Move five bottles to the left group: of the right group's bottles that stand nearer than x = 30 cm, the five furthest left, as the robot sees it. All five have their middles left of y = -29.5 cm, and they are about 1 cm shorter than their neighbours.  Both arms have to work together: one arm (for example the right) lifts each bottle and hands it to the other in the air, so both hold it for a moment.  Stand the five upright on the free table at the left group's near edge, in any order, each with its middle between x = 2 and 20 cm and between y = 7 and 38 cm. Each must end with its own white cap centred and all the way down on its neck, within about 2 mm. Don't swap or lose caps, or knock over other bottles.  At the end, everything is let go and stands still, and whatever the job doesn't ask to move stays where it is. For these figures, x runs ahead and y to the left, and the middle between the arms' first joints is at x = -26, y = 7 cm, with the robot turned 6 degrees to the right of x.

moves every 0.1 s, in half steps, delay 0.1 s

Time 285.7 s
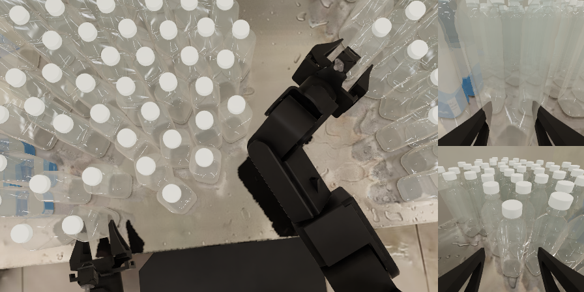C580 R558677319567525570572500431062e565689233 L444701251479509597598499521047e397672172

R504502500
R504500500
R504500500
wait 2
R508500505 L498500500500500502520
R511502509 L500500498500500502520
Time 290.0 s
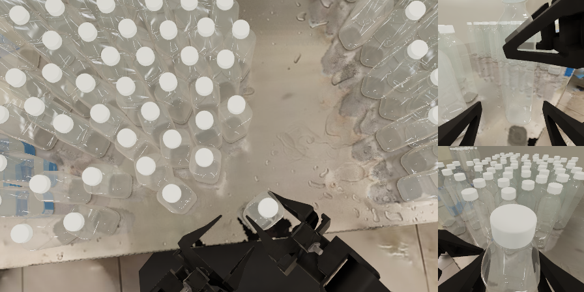C580 R514675256429529565568501573048e622674211 L508689245569508572572501430072e401672204

R500474498508496503490
R500474498508496503490
R500474498506498503490
R500474498506498503490
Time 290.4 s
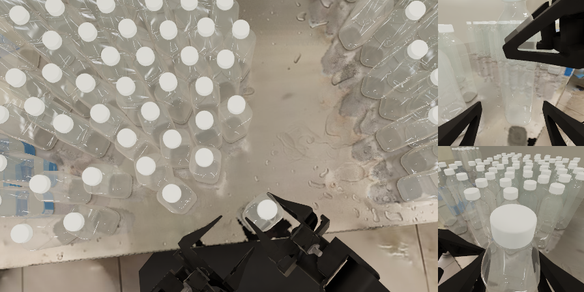C580 R514674255429529564567501574048e622674211 L508689245569508572572501430072e401672204

R500478502506498503490
R502488502
R502496502
hold
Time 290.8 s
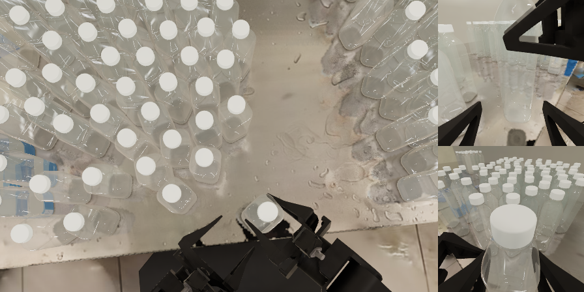C580 R514672255428527564566500575048e622673211 L508689245569508572572501430072e402672204

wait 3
L509500509
L518500518
L540496540
L552496558
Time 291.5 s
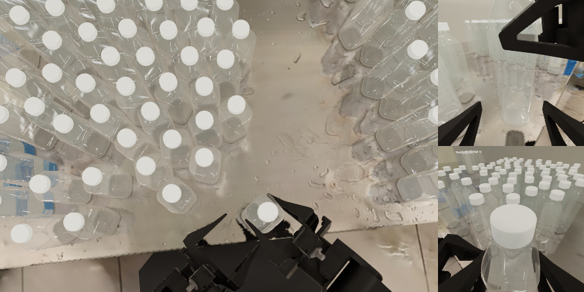C580 R514672255428527564566500575048e622673211 L512690247570510571571500430072e405674207

L547492555
L530494545
L507500527
L498498518
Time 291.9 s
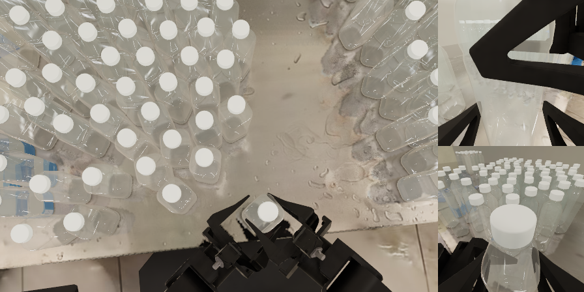C580 R514672255428527564566500575048e622673211 L520689254570508571571500430072e412677213

L495494512500498498466
L495494512500498500466
L495494512502498500480
L495492510502498500490
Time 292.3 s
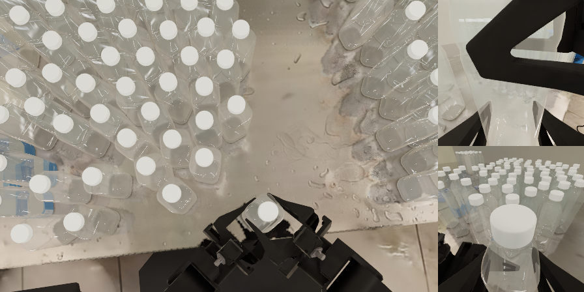C580 R514672255428526564566500575048e622673211 L520690254570509571571499430048e413678213

L495494508502498500491
L495496506502498498491
L495496506
L495498506
R500502498500500500519 L495498506
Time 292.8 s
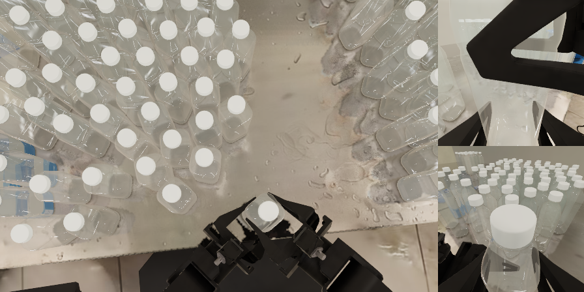C580 R514671255428526564566499575048e622673211 L520689255570509571571499429048e412677213

R500502498500500500519 L495498506
R507504493498500500514
R511512493 L503496492
R528512479 L503494492
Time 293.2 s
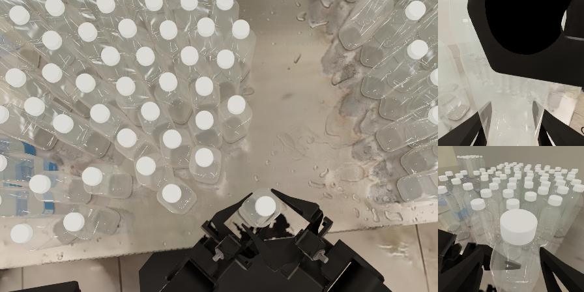C580 R514669255427523564566500575066e623673211 L519690257568509572573501431048e412677213

R542518466496500496500 L505496492
R552520465495504493500 L499494490500500500490
R553518471495508493500 L493496485
R554514485496516498500 L471496471500492498490
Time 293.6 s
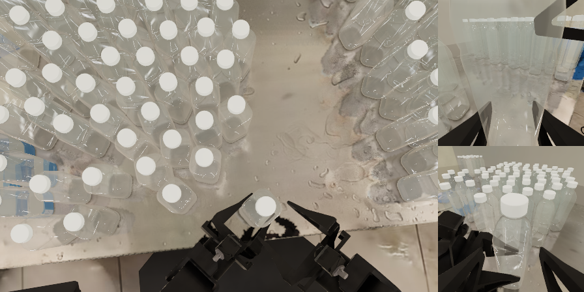C580 R521670249428524565567500574066e629668206 L519690257568509572573500431047e412677212

R558516502496524496500 L444500460498484500490
R563520514496534496500 L419512443494478499490
R568520519496540498500 L406510440498472500490
R567524517494540497500 L399516443496466500490
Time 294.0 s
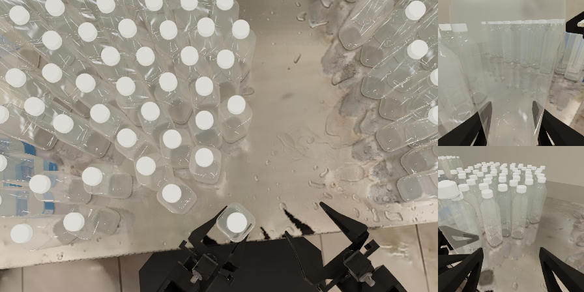C580 R533670251443524579581499559066e633665198 L506689250557507582582501443047e407677203

R564520519496540498500 L396520451496462500490
R549520517496532502500 L396520473498454500490
R539522512496526500500 L394520491498450502490
R525522507496518498500 L403520506498450500490
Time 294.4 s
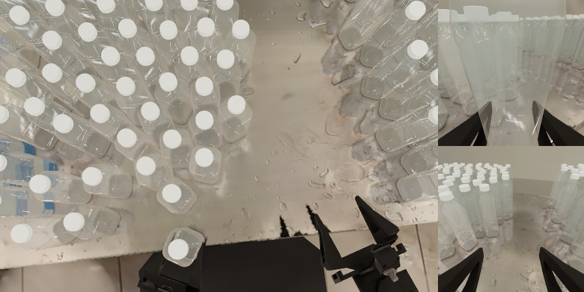C580 R545670256464523590593500537066e632667192 L484694243529509595596500471047e402677186

R512524501494510499500 L410518513500450500490
R506524499494504497500 L432518533500462502490
R504524498496502498500 L457518550500472500490
R502524498494502497500 L472514555504484500490
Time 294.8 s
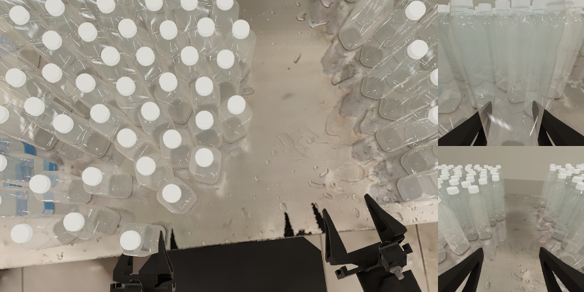C580 R548670256469522592595500532066e631668191 L467698247499511599600500501047e403678178

R504526498492502495500 L485510553504492502490
R502522498494502497500 L495514534
R502522498 L500518522
R502518498 L501520510e511510487
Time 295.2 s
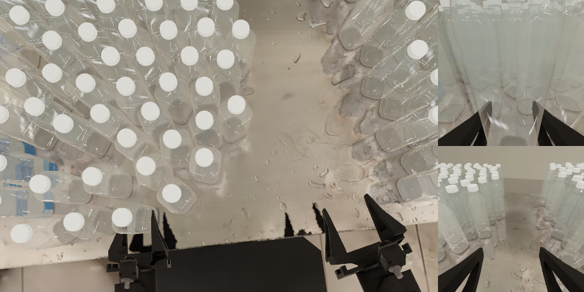C580 R548672256469524592595499532066e631668190 L464700255494510599600500506047e404679181

R500512498 L499516506e511508487
R500504500 L498510502
L502510498
L502508498
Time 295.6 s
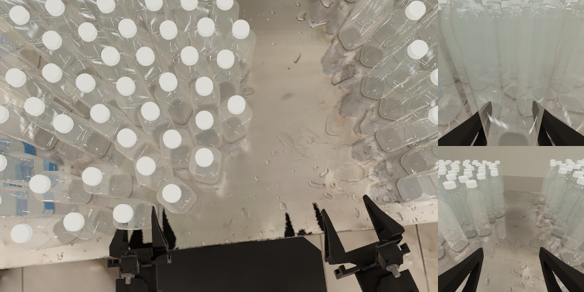C580 R548673256470525592595500531066e631668190 L464701256494509599600500506047e405680180

L502508498
L502506500
hold
hold
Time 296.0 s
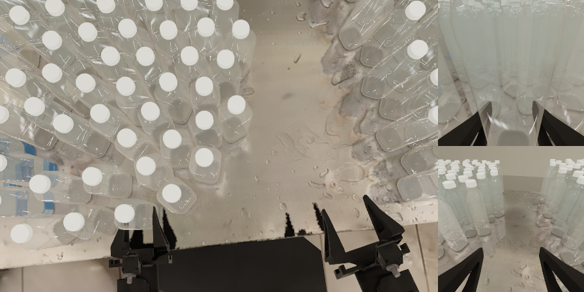C580 R548673256470525592595500531066e631668190 L464702256493509599600500507047e406680180

hold
hold
L500500500500500500520
L500500498500500500520
L501500488500500500514
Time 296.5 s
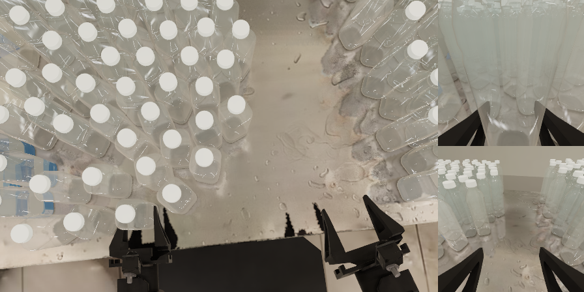C580 R548673256470525592595500531066e631668190 L464702256493509599600501507058e406681179

L504502476
L507504446
L508502422
L511498413494504497500
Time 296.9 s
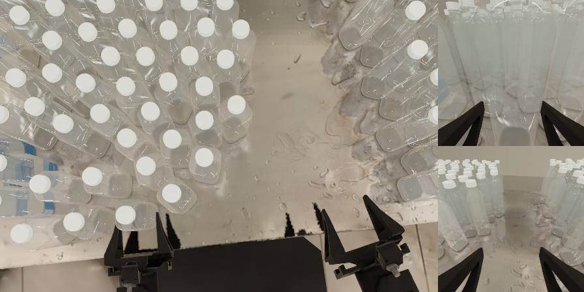C580 R548673256470525592595500531066e631668190 L464700249492506599600500508066e406681175

L509490416494504499500
L502482446
L499484468494504499500e491488473
L497490486e492490481
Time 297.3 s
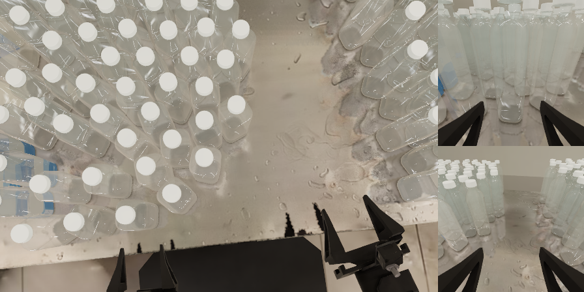C580 R548673256470525592595500531066e631668190 L467696238493506600600499507066e406680167

L491502487
L490504495
L490504497
L490504495
L490504495
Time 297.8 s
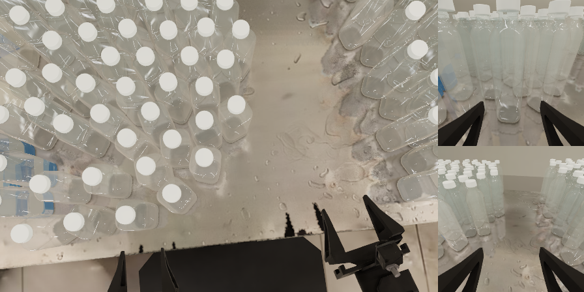C580 R548673256470525592595500531066e631668190 L466696237493507600600499507066e406680166

L494502495
L498502498
hold
hold
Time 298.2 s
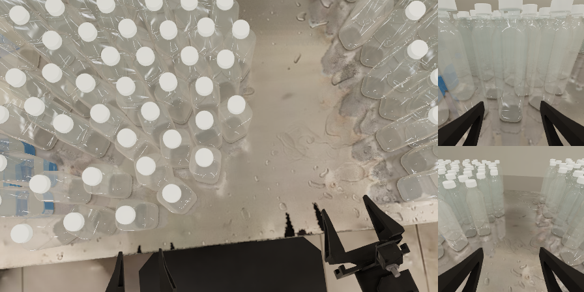C580 R548673256470525592595500531066e631668190 L466696237493508599600499507066e405679166

hold
hold
hold
hold
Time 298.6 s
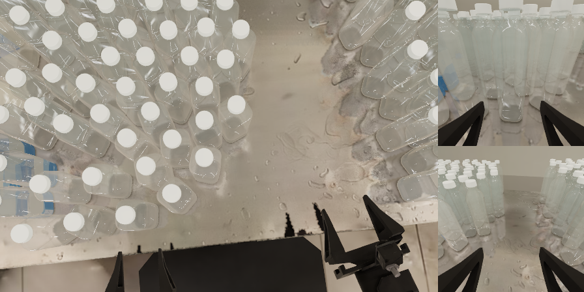C580 R548673256470525592595500531066e631668190 L466696237493508599600500507066e405679166

hold
hold
hold
hold
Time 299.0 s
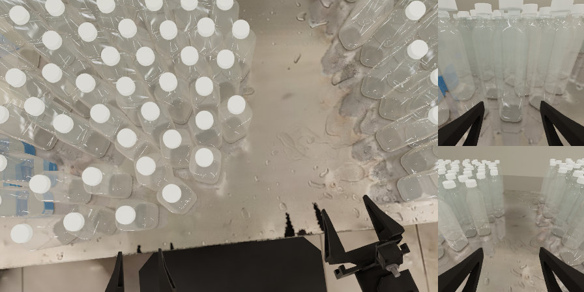C580 R548673256470525592595500531066e631668190 L465696237493508599600500507066e405679166

hold
hold
hold
hold
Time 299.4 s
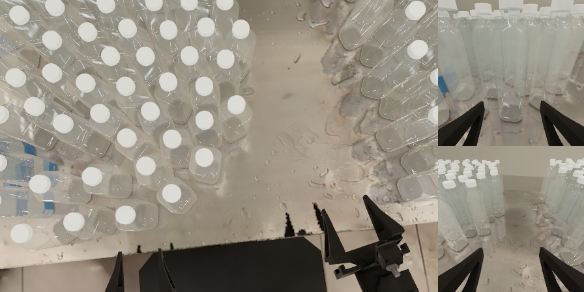C580 R548673256470525592595500531066e631668190 L465696237493508599600500507066e405679166

done
